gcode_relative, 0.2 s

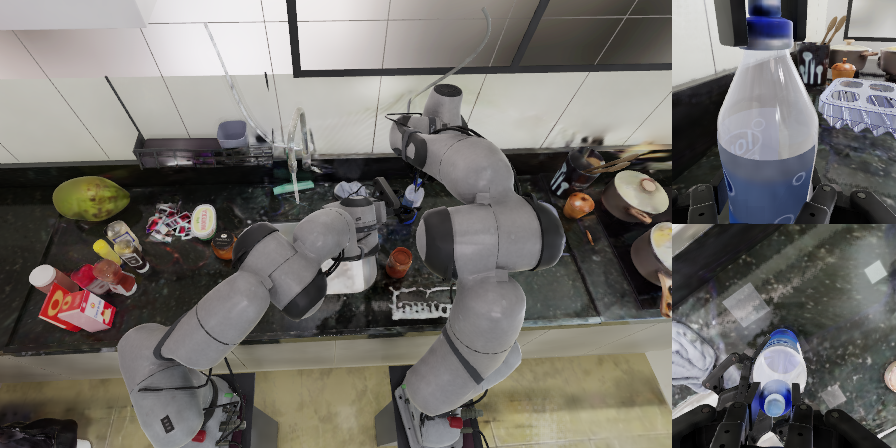R 591 -339 219, 0 0 -100, -57 -82 0, 29. L 593 -347 103, 33 -90 -27, -94 -35 1, 64. Camera -146 -29 1158, 53 -4 -85, -5 -100 1

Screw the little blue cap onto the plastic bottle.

T1 G91 G1 X0.0 Y0.0 Z0.0 A-0.1 B0.0 C-6.7 S0.0
T2 G91 G1 X0.3 Y-0.2 Z0.3 A0.0 B0.0 C0.0 S23.9
